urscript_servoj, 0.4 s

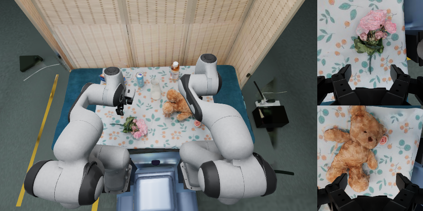R joints -1 -41 1 -154 1 113 44, 332 -247 307, 2 0 -100, -100 -2 -2, 85. L joints -7 -40 -5 -159 -3 115 45, 300 184 254, -7 3 -100, -98 17 7, 68. Camera -199 -22 1200, 48 -1 -88, -4 -100 -1
servoj([-0.0150, -0.7242, 0.0185, -2.6822, 0.0108, 1.9756, 0.7673]) # right
rq_move(0) # right
servoj([-0.1269, -0.6948, -0.0958, -2.7770, -0.0533, 2.0146, 0.7872]) # left
rq_move(51) # left

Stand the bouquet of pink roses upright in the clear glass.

servoj([-0.1761, -0.5646, -0.1161, -2.8267, -0.0705, 2.1365, 0.8374]) # left
